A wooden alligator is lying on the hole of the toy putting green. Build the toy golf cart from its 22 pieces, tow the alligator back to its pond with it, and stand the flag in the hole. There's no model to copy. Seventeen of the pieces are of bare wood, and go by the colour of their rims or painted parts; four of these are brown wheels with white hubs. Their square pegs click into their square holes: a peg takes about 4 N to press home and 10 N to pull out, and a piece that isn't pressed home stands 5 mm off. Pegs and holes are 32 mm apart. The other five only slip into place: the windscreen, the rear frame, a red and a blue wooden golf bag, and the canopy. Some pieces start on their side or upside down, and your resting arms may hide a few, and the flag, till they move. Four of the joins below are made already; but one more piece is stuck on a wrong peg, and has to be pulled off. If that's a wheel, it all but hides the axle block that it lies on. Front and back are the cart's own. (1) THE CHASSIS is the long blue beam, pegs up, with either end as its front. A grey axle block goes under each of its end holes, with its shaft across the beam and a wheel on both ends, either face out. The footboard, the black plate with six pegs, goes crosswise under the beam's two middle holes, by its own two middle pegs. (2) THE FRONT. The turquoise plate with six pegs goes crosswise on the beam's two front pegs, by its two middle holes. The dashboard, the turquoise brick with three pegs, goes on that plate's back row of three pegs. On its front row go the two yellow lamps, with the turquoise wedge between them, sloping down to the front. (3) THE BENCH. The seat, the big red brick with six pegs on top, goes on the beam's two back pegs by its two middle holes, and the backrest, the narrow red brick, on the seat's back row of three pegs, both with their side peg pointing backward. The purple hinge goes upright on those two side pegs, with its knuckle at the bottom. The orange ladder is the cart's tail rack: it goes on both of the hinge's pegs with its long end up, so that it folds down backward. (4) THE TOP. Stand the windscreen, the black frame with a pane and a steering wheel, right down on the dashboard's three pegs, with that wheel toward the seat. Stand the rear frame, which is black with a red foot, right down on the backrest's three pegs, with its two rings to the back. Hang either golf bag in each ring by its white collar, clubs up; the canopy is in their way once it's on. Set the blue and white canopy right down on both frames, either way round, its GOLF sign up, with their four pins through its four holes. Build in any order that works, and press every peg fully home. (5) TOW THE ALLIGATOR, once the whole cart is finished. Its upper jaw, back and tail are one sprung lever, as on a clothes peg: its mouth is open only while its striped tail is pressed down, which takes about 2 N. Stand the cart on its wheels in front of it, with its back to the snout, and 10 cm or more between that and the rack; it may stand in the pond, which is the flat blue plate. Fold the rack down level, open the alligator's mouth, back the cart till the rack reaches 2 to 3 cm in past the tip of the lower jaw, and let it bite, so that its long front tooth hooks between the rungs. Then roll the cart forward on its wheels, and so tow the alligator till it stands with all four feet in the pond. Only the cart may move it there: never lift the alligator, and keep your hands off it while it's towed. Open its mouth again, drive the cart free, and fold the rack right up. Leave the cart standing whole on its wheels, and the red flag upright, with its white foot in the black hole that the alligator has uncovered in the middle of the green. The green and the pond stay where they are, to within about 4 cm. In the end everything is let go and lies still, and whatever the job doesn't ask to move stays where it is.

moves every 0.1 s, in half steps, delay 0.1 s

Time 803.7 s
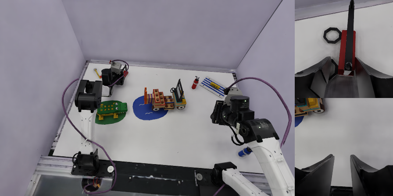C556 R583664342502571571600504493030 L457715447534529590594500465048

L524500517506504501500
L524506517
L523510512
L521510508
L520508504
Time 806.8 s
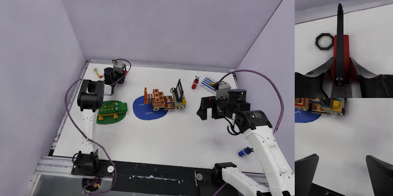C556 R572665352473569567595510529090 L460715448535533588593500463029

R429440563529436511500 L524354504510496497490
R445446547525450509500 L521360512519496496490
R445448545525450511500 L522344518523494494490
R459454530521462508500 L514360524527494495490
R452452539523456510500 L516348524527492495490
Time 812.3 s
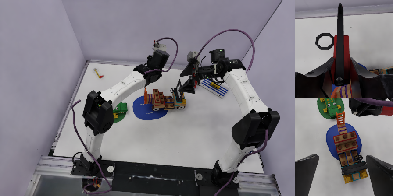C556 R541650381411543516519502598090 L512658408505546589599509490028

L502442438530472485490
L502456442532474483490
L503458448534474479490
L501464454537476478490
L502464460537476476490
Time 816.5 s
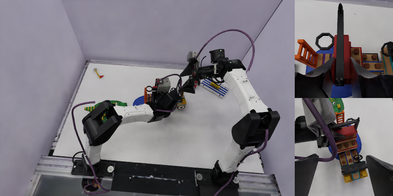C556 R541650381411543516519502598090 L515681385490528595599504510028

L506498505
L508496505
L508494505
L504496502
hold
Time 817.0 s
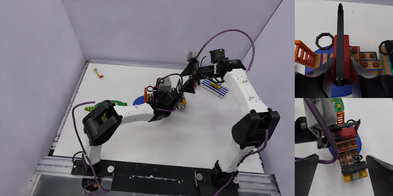C556 R541650381411543516519502598090 L517681385492530595600505507028

hold
hold
hold
L498500502502498498490
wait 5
L496500504
L495498506
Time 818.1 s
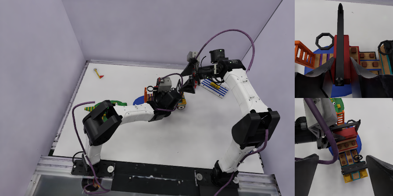C556 R541650381411543516519502598090 L517680385492530595600504507028

L494500503
L494502503
L494502501
L496502500
L494504499
L494504499
L496504500
L496504500
L496504500
L496502500
L498502500
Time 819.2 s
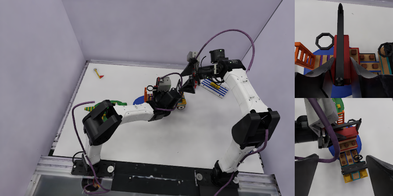C556 R541650381411543516519502598090 L516681386491529595600503508028

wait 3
L502498496
L507500493
L507500493
L507500493
L507500495
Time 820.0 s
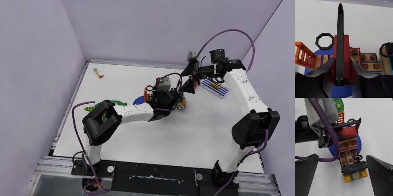C556 R541650381411543516519502598090 L516681386491529595600503509028

L507500495
L507500495
L507500495
L504500496
L504500496
L504500496
L504498496
L504498496
L504496498
L502496500
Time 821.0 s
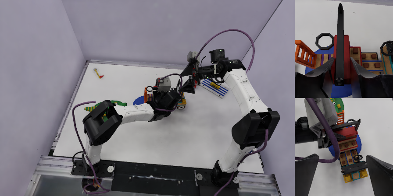C556 R541650381411543516519502598090 L516681385490530595600505508028

L502494502
L502494502
L502494502
L502496502
hold
hold
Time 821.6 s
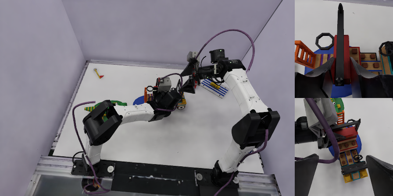C556 R541650381411543516519502598090 L516681385491529595600504509028

hold
L500504500
L500508500
L500510500
L500512500500500502490
L500512500
L500512500
L500510500
L500508500
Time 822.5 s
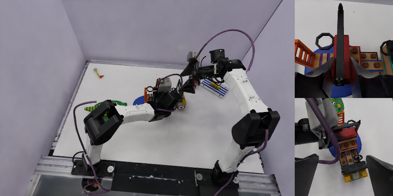C556 R541650381411543516519502598090 L516682385490530595599505509028

L500506500
L500506500
L500504500
L500506500
L498506500
L496506500
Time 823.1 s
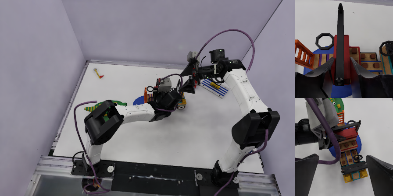C556 R541650381411543516519502598090 L517682386490529595600504509028

L496508498
L496508498
L496506498
L498506498
L498506498
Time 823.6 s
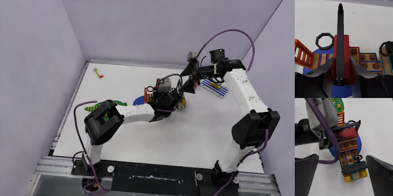C556 R541650381411543516519502598090 L517682386490528595600503509028

L498500498
L496494498
L496488498498500500490
L496484498
L496484498
L496484498
L496484498
L496484498
L498484498
L500482500
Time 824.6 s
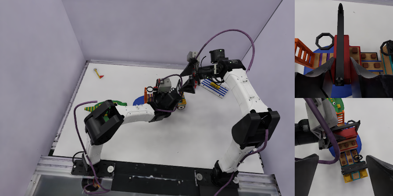C556 R541650381411543516519502598090 L516682385490529595599505509028

L500484500
L502482502503502494490
L506482503505502492490
L508484503505502492490
L508488503505502492490
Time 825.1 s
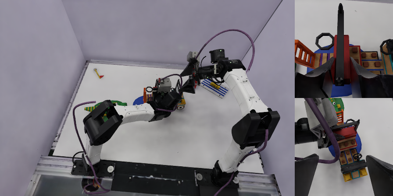C556 R541650381411543516519502598090 L516681385489530595599506509028

L508494503503502494490
L506498503
L504502502
hold
hold
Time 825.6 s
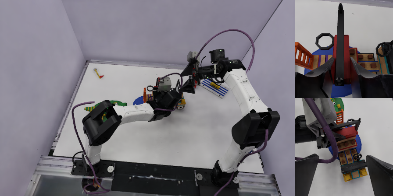C556 R541650381411543516519502598090 L517680385491529595600502508028

L498506498
L498506498
L496506498
L496506498
L496506498
L496506498
L498504500
hold
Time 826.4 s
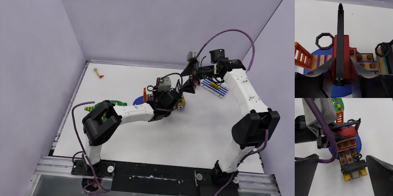C556 R541650381411543516519502598090 L517680385491529595600502508028

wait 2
L494504499
L488504499500498502490
L482506498
L486502499
L492494501
L496490502
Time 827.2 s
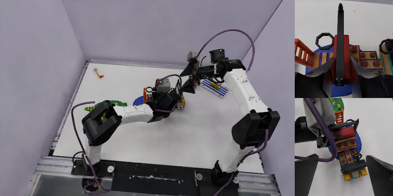C556 R541650381411543516519502598090 L515682384491530595600504508028

L496492504
L496492504
L498492504
L498492504
L498492504
L498494504
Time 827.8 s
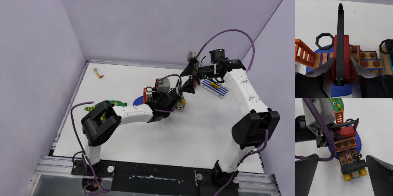C556 R541650381411543516519502598090 L515681384491529595600504508028

L498498504
L498500502
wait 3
L500506500
L500510500
L502512500500500502490
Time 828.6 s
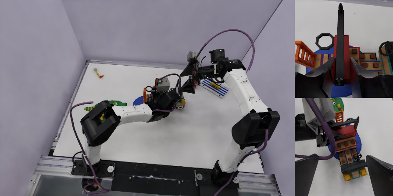C556 R541650381411543516519502598090 L515681385491529595600503509028

L502514500498500504490
L502514500
L502518500
L502518500
L502516500
L502516500
L502516500
L502516500
L502516500
L502516500
L502514500
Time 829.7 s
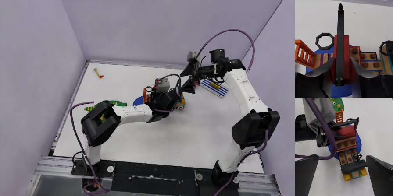C556 R541650381411543516519502598090 L515682385491529595600504509028

L502506500
L500506500
L500504500
L500504500
L500504500
L500504500
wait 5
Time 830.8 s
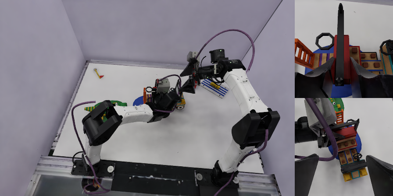C556 R541650381411543516519502598090 L515682385491529595600504509028

L500508498
L500510498
L500514498
L500516500
L500508498
L498508498500500500490
L498508498
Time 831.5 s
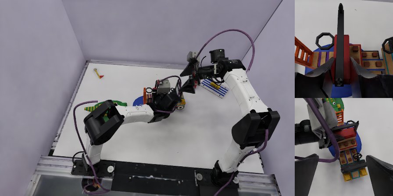C556 R541650381411543516519502598090 L515685385490530595599506509028

L498506498
L498506498
L498506498
L500506498
L498506498
L498506498
L498506498
L498506498
L498506498
L498506498
L498506498
L498506498
L498506498
L500506498
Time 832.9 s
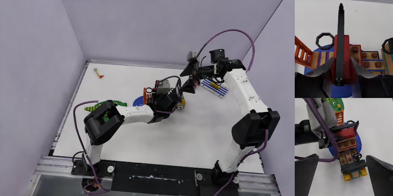C556 R541650381411543516519502598090 L515685385490529595599505509028

R522508482498512500460 L500504498498502502523
R544516464498522500460 L500502500498500500523
R555518453498528498460 L500500500500500500521
R567502455504536496475
R568496463508538497480
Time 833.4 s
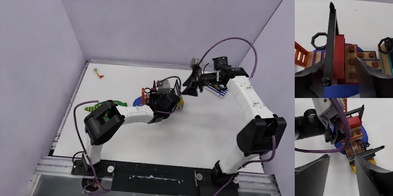C556 R547654373413545523528506596036 L515685385489529595599505510050

R562508466506536497491
R566516467502538496500 L503480492
R568520467502540496500 L502466484
R566520467500538496500 L502456480
R566518465500538496500 L499430474
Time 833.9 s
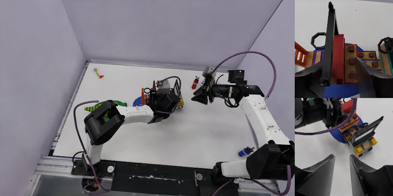C556 R559657363421546541549506587027 L515685385489530595599506510050

R564518466501536494500 L502402464
R566524463499536494500 L508376459503500494500
R566526461498536496500 L506352466507498489500
R567526459498536496500 L497340476508496485500
R567530457496536496500 L486342480507494487500
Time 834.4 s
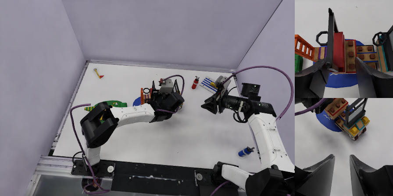C556 R571660355433547557566504575027 L516674379490533594599510507050

R545524471496526496500 L483376486507494489500
R544528466492526497500 L476382483505496490500
R548534461490528499500 L468384481505496490500
R560540450488534499500 L464366482503496488500
R548532461490526499500 L473374485506496485500
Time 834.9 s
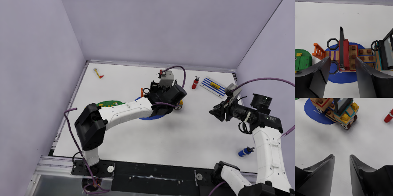C556 R582662348445548568579504561027 L513661377488535593599512509050

R542532460492524497500 L466372482506498485500
R547536459492524497500 L456382477501498486500
R556542448492528497500 L448378476499498488500
R543532458494520497500 L458392480501498486500
R535532457494516497500 L448392478500498484500
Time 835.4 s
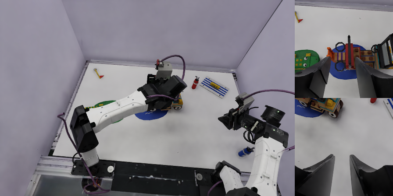C556 R593666340462551577590504542027 L509645374488536592599509509050

R533532455494516499500 L436398475497498486500
R544536448494522499500 L430390475495498485500
R530528459496516502500 L440402478499498486500
R524528460496512502500 L432408473498498484500
R526530459496512502500 L425416466495498485500
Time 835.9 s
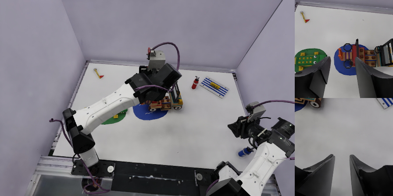C556 R602669333475554581596502528027 L500634372488541591599508510050

R539534450496520502500 L415412465493498485500
R526530461498514504500 L431420471497498486500
R520528462498512504500 L423430464496498483500
R522528462500512504500 L416444459493498485500
R537530454500518504500 L404448456490498485500
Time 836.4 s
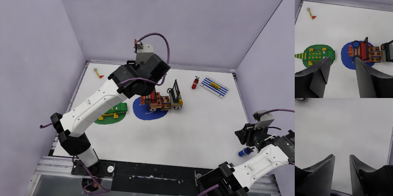C556 R612672324490556582599500512027 L489627368487548587599508510050

R524526466499512506500 L423448464496498483500
R521526468500510504500 L424460462498500482500
R523524468500512502500 L424478460496500483500
R539528456500522502500 L412496459493500485500
R545530452502526502500 L414510461493500487500
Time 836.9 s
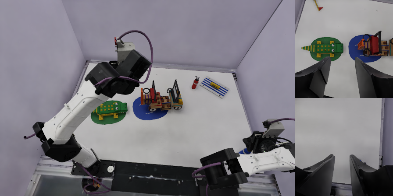C556 R622676316504558581600499495027 L474626362487555583599503513050

R543532452502524502500 L422524462493502487500
R545532454500524502500 L433530467495504487500
R529524473502514502500 L464510482501506486500
R511516489 L473512489503506486500
R500510500 L477520494505508486500
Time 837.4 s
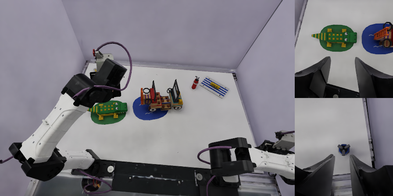C556 R630680307516559579598501479027 L459635355486563577599503515050

R496510502 L465540490503506486500
R496510502 L477516494507506487500
R496510502 L486512499514506485500
R496508502 L492520503514506485500
R498504504 L484542502511504489500
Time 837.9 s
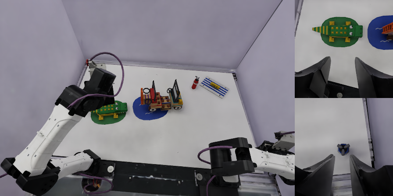C556 R630681307515559579598501480027 L452648352487568573599502516050

L489522505511504489500
L501508512517506490500
L506500517517506488500
L506506517517506490500
L504500517517504490500
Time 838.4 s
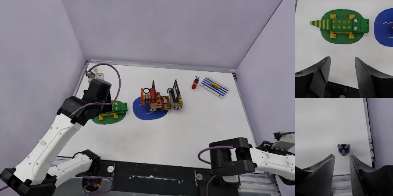C556 R630681308515558580598501481027 L448659350487570570599502516050

L506492517519504490500
L506486517519504492500
L506482517517504492500
L506482517517504492500
L506484517517502492500
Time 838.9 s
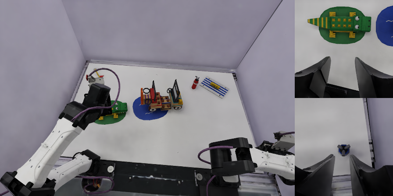C556 R630681308515558580598501481027 L448664350489570571599501515050

L505486515517502492500
L506478517517502492500
L506470517517502492500
L508466517517502492500
L506468517517504494500
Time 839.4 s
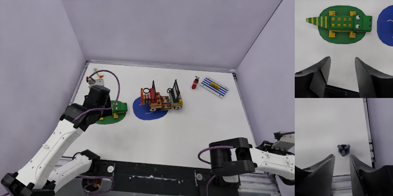C556 R630681308515558580598501481027 L448666350489570571599501515050

L507468515517504494500
L507468515515502493500
L507472513513502493500
L505478511509502495500
L503484508506500497500
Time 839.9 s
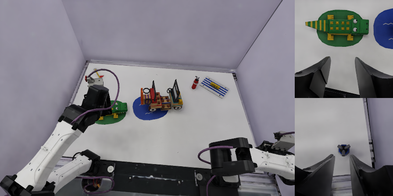C556 R630681308515558580598501481027 L448664351491567574599498514050

L502486504
L502488502
L502490500
L500492500
hold
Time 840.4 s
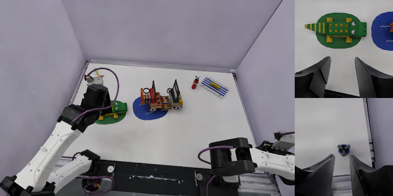C556 R630681308515558580598501480027 L449662352492565576599496514050

hold
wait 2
R502516504
R503528508
R505536511
R507524509
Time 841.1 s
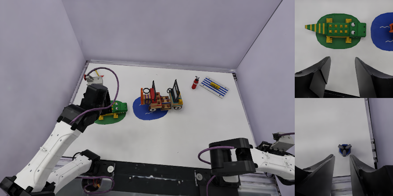C556 R629685309514558580598504480027 L449662352492565576599496514050

R511518507499502494500
R512514505499502492500
R509516507499500494500
R510514505497500494500
R510514505497500494500
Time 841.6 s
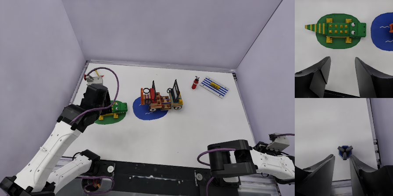C556 R630689310515557580598504479027 L449662352492565576599496514050

R508514505497500494500
R508512503497500494500
R508506501497500494500
R508502499497500494500
R506500499496498496500
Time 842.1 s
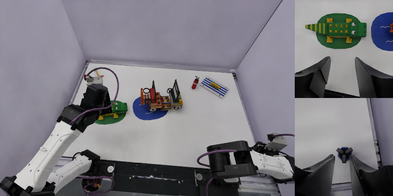C556 R630691311516557581598503479027 L448662352491565576599497514050

hold
hold
hold
R502500498496498496473
R502500498496498496473
R504500498496500496484
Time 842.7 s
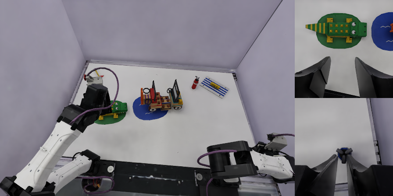C556 R630691311515557581598503479007 L448662352491565575599497514050

R504500498496500498494
R504500496496500498493
R504498496498500498494
R504498496
R504498496
R504466500
R506432505
